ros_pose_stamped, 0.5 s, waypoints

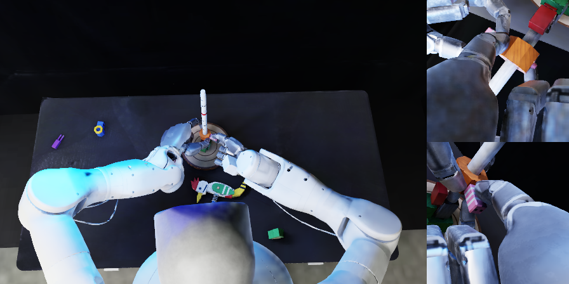R 518 -6 114, 59 80 -5, 10 -1 100, 10, tips -42 -85 197, -41 -103 197, -26 -75 100, -5 -78 94, 13 -85 83. L 524 24 115, 27 -65 -71, 91 40 -2, 31, tips -43 77 196, -45 118 198, -25 76 99, -4 79 94, 15 84 84. Camera 67 -8 1231, 36 0 -93, -1 -100 -1
right_pose: {position: {x: 0.5185, y: -0.0055, z: 0.1145}, orientation: {x: 0.256, y: 0.677, z: 0.664, w: 0.189}}
right_gripper: {position: 0.0099}
right_thumb: {thumb_x: -0.0420, thumb_y: -0.0852, thumb_z: 0.1967}
right_index: {index_x: -0.0414, index_y: -0.1028, index_z: 0.1971}
right_middle: {middle_x: -0.0257, middle_y: -0.0755, middle_z: 0.1000}
right_ring: {ring_x: -0.0047, ring_y: -0.0780, ring_z: 0.0938}
right_little: {little_x: 0.0134, little_y: -0.0848, little_z: 0.0834}
left_pose: {position: {x: 0.5244, y: 0.0236, z: 0.1146}, orientation: {x: 0.501, y: 0.777, z: -0.216, w: 0.315}}
left_gripper: {position: 0.0306}
left_thumb: {thumb_x: -0.0434, thumb_y: 0.0771, thumb_z: 0.1959}
left_index: {index_x: -0.0447, index_y: 0.1183, index_z: 0.1979}
left_middle: {middle_x: -0.0245, middle_y: 0.0765, middle_z: 0.0995}
left_ring: {ring_x: -0.0043, ring_y: 0.0786, ring_z: 0.0941}
left_little: {little_x: 0.0148, little_y: 0.0842, little_z: 0.0840}

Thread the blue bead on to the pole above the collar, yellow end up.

right_pose: {position: {x: 0.5178, y: -0.0056, z: 0.1142}, orientation: {x: 0.259, y: 0.678, z: 0.663, w: 0.185}}
right_gripper: {position: 0.0266}
right_thumb: {thumb_x: -0.0457, thumb_y: -0.0782, thumb_z: 0.1998}
right_index: {index_x: -0.0435, index_y: -0.1086, index_z: 0.1994}
right_middle: {middle_x: -0.0257, middle_y: -0.0754, middle_z: 0.1001}
right_little: {little_x: 0.0134, little_y: -0.0849, little_z: 0.0834}
left_pose: {position: {x: 0.5242, y: 0.0238, z: 0.1144}, orientation: {x: 0.505, y: 0.776, z: -0.211, w: 0.312}}
left_gripper: {position: 0.0480}
left_thumb: {thumb_x: -0.0472, thumb_y: 0.0696, thumb_z: 0.1980}
left_index: {index_x: -0.0463, index_y: 0.1223, index_z: 0.1988}
